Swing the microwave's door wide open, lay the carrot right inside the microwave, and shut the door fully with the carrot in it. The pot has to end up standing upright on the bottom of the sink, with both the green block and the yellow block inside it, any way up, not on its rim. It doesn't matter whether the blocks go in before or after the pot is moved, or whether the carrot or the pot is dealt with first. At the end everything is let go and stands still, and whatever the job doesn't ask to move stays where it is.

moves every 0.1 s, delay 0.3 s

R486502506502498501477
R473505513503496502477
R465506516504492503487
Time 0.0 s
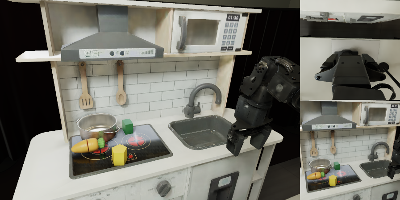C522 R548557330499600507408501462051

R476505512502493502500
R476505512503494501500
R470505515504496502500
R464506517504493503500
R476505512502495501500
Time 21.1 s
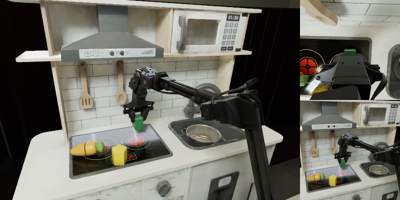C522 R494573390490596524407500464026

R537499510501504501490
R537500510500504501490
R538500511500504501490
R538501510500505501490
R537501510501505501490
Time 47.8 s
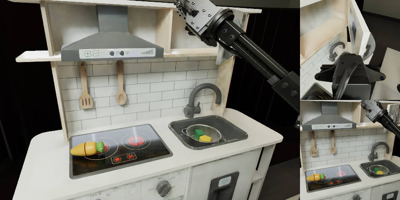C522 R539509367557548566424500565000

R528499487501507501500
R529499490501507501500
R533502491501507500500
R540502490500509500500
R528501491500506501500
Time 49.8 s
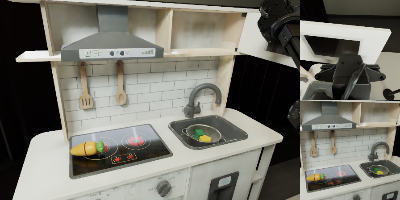C522 R590510369577548541454497589000

R507502505
R506502506
R506502506500501500500
R504501504
R502501502
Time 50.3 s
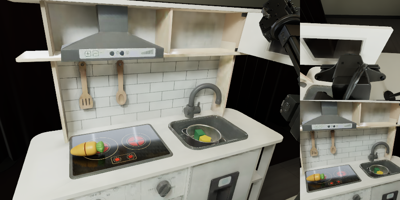C522 R594510371578548539456497590000

hold
hold
hold
hold
hold
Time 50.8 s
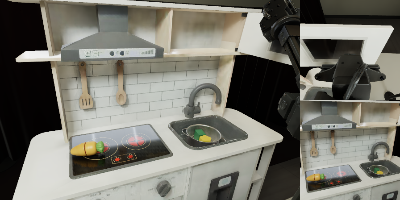C522 R595510372579548539457497590000

R487507498499500503540
R473514496498500506540
R465516493498500507540
R474510495498499504521
R476507493498499503508
R471511491498501505500
R464514492498500506500
R477508494499499503500
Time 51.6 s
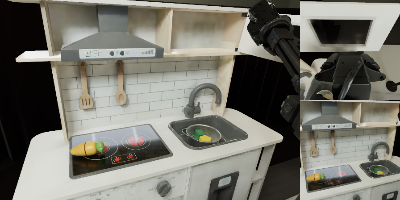C522 R584516371574556537458495591050

R477508493499499503500
R471512491498501505500
R464514491497500505500
R476509494498499503500
R477510495499499504500
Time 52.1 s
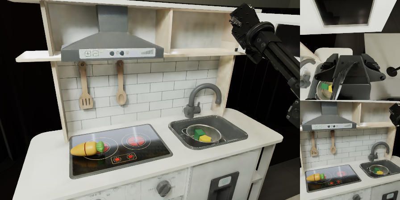C522 R571522369568564534460494591050

R471514493498501506500
R463517492497499506500
R475511495497499504500
R475512495497499504500
R470515494497500505500
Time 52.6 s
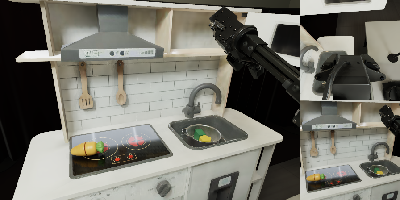C522 R558527366562571533462490592050

R463517492497499506500
R476513494497499503500
R476513495497499503500
R470515493497501505500
R463518492496499506500
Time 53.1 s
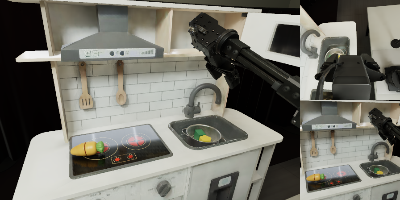C522 R545533364555577531462490592050

R476512494497499503500
R477511494497499503500
R471514493497501506500
R464517492496500506500
R476511494497499503500
